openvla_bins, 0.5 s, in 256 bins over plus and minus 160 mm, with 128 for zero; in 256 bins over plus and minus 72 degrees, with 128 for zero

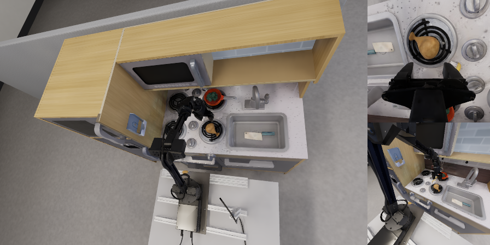R 105 -21 906, 49 42 77, -82 -7 56, 50. Camera 922, -31 -35 -88

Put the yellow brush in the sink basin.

114 112 166 140 134 144 228
